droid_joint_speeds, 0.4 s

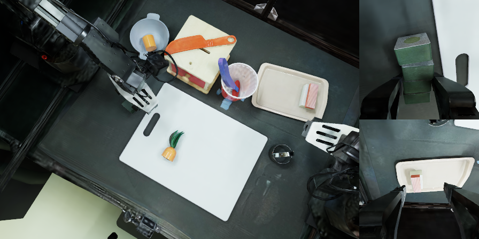R joints -16 -28 45 -17 64 -109, 120 -255 139, 29 8 -95, -19 98 2, 54. L joints -2 -3 44 -4 49 -76, -31 211 31, -6 3 -100, -24 -97 -1, 37. Camera -106 11 705, 14 8 -99, 49 -87 0

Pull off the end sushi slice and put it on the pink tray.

[0.60, -0.08, -0.06, -0.09, 0.31, 0.54, 0.21, -0.01, -0.11, -0.19, 0.01, 0.30, -0.03, 1.00]
